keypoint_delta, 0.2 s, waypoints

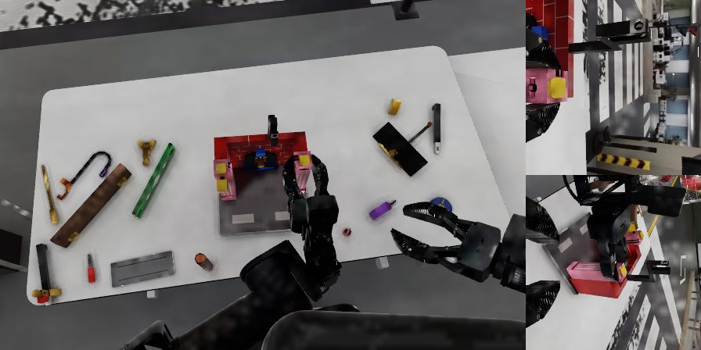R 265 688 166, -74 47 49, 55 0 84, 43. L 85 736 311, -7 25 96, 100 0 8, 36. Camera 925, 0 93 36, 100 0 0

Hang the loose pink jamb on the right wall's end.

R500500500502500504498500496 L500507500464500497536500503
